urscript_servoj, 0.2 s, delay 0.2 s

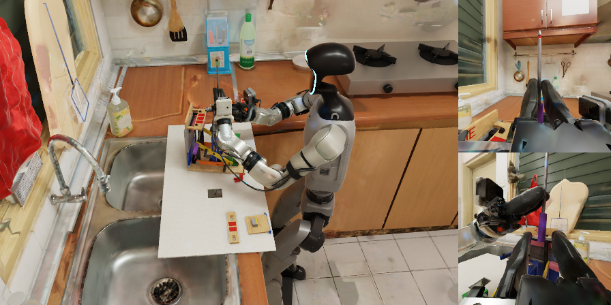R joints -26 -49 44 -9 46 -30 -9, 347 -60 187, 73 51 45, 58 -81 -3, 31. L joints -46 12 -14 12 -46 4 -40, 356 -49 262, 28 -84 47, -95 -31 0, 5. Camera 143 1033 919, 12 -76 -64, -99 -16 0
servoj([-0.4623, -0.8468, 0.7650, -0.1614, 0.8098, -0.5297, -0.1502]) # right
rq_move(147) # right
servoj([-0.7945, 0.2088, -0.2362, 0.2007, -0.8013, 0.0672, -0.7061]) # left
rq_move(237) # left

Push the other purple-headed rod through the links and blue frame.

servoj([-0.4846, -0.8344, 0.7656, -0.1500, 0.8189, -0.5119, -0.1532]) # right
rq_move(148) # right
rq_move(255) # left
